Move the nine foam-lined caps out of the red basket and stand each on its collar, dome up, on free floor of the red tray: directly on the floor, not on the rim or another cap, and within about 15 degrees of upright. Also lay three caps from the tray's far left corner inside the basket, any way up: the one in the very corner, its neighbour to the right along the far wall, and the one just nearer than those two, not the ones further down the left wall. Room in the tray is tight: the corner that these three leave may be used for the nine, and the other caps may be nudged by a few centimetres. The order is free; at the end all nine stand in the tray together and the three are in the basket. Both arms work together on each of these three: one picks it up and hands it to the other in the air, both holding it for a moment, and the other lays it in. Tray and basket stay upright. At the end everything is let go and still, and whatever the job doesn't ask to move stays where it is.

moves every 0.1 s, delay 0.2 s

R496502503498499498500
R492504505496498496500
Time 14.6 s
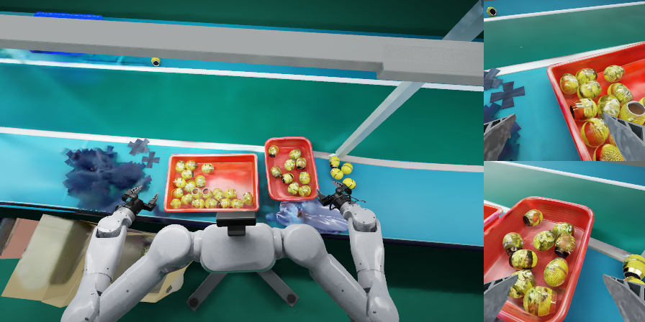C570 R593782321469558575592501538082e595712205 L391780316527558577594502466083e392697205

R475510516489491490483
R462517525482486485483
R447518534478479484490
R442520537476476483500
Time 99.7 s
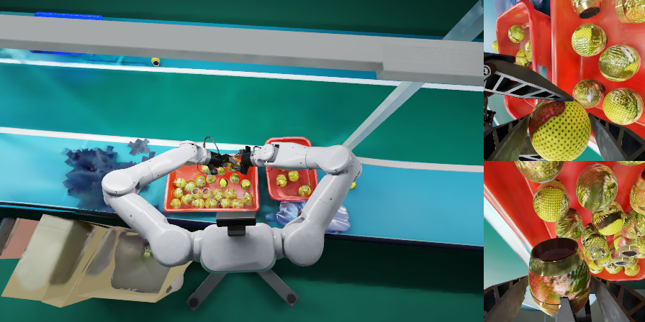C570 R485790352429569511485500401065e581692314 L488790352575566505434575500054e391708299

R535502496 L470504504503502508490
R539502494501501498500 L456508504505505514490
R545505490502500494500 L443510504508510523490
R548506486504499492500 L433515503509514530490
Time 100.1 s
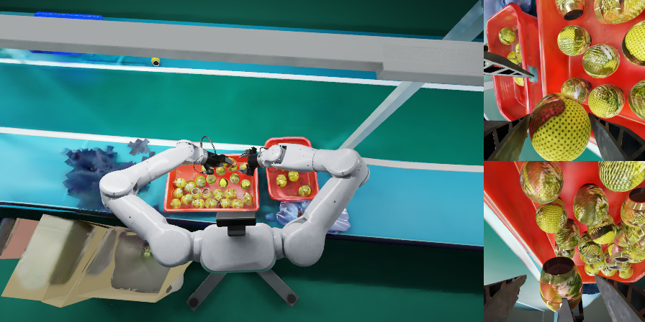C570 R496791349430570511486501401066e587690308 L478792352568573504427568506054e390706297

R556509482505498489500 L432513503508516531490
R562511479505498487500 L433514502506517531490
R564510479505498487500 L435514502503518531490
R564509478506498487500 L438514502501517530490e514482514
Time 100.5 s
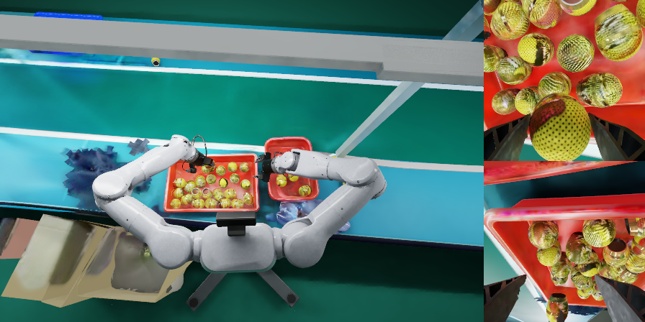C570 R518795342441580513492510401066e597687297 L450799353530595502409528531054e390700296

R564509478506498487500 L459509502501511520490e514481513
R563509478505498487500 L477503501500506511490
R563509479505498487500 L490501501500503504490
R562509479505497487500 L496500501
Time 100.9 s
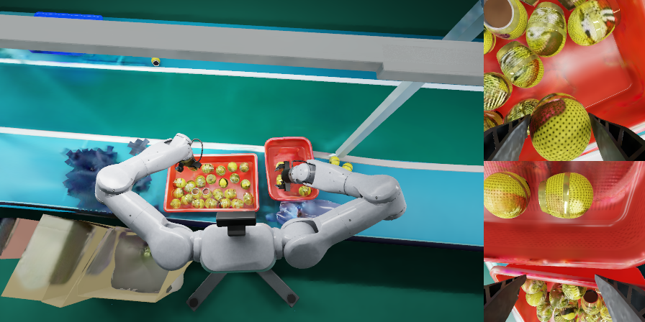C570 R545800332458589516501519402066e604683283 L432803353501600500412501547054e393695299

R561509479505496486500 Le510485506
R563509478504496485500 Le512481508
R553508480502497488500 L496498501
R544507483501498490500 L498499501
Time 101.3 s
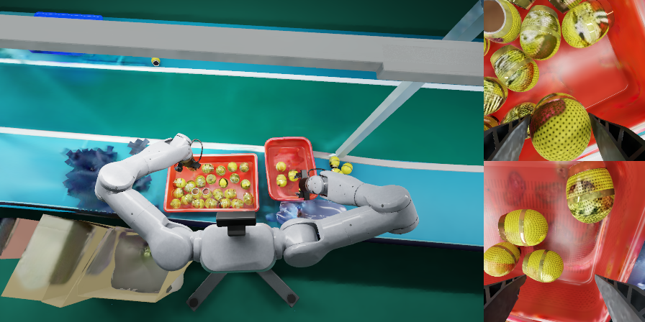C570 R569804323474594521511525404066e605676276 L432803353501600500412501548054e395692301

R528505491501498493500
R516503494500499496500e494495507 Le513484507
R507501498e495496506 Le513484507
R505501497 L496498501
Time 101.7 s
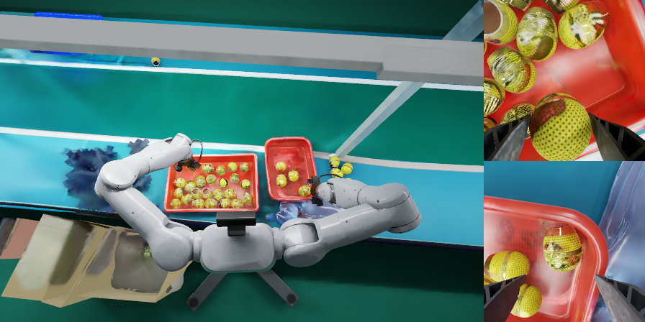C570 R581806319482596523516525405066e602672276 L432804353502600500412502547054e397690302

R502501499
R502501499
R502501499
R502501499
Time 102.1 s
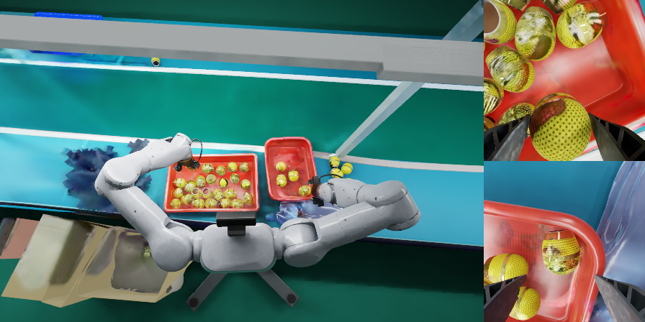C570 R581806318483596522517525405066e601671278 L431803353500600500412500548054e399687303

hold
hold
hold
hold
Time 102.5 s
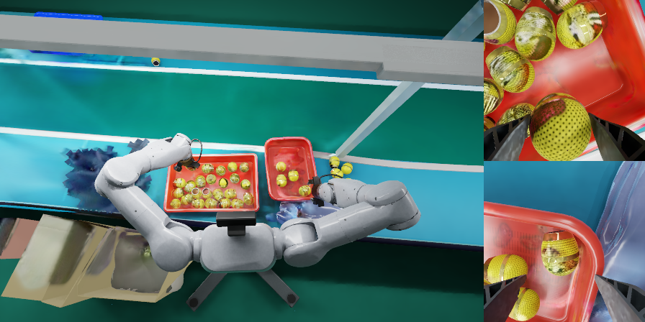C570 R582806318483596522516525404066e601671278 L431803353500600500412500548054e399687303

R499500502497498497500
R497501505494495494500
R493500511487488488500
R491500513482484484500
R488500517480482484500
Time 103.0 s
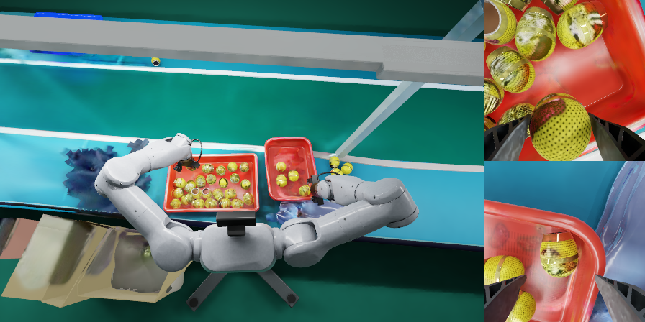C570 R581807319492599510525511404066e598672284 L431803353500600500412500548054e399686303

R489502513478482484500e452506562
R492502511483486488500e457506548
R494502508488489492500
R498501503494495497500
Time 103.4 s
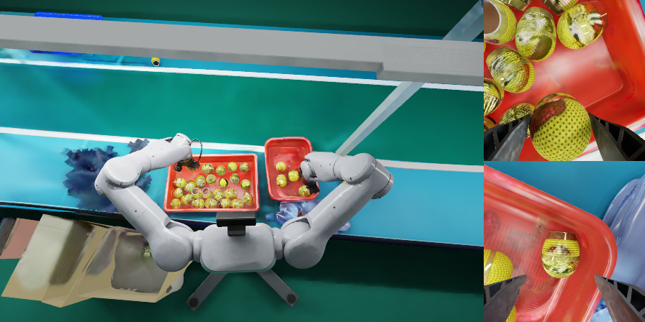C570 R577806325513598483545479413066e587673301 L431803353500600500412500548054e399686303

R498501502
hold
hold
hold
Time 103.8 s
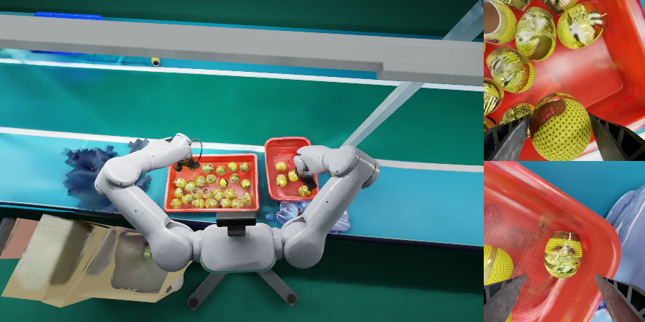C570 R577806326516596478548473416066e581675307 L431803353500600500412500548054e399687303

hold
R500504500498498500500 L500505500501500502490
R501509499496497500500 L500510500503500503490
R503519497495496500500 L501520498503500504490
R504526495494495501500 L500528497504500505490e513508513
R505529492496497501500 L500531496502501504490e514512514
R505529491 L499531495
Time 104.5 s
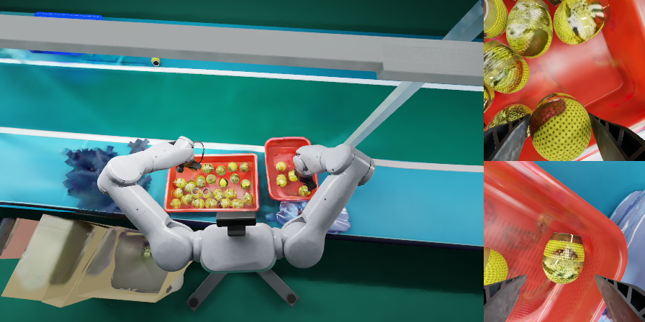C570 R578813325516595473552468421066e580680310 L431810354495600507412493547054e401689306

R504522491 L498525499
R503516493 L499519500
R502509497499499500460 L499510501500499500514
R501504499499499500460 L500505501500500500511
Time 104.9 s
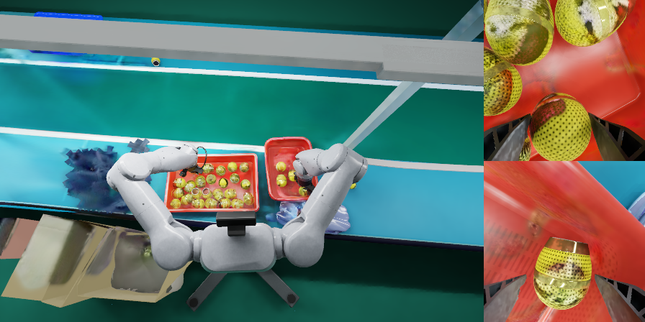C570 R579822322516595472553468421066e579687313 L431819353493600506413491548054e405693309

R500501500500500500471 L500501501501500500509
R500500500500500500471
R500489500500500500471 L500492500
R499478501 L500484500
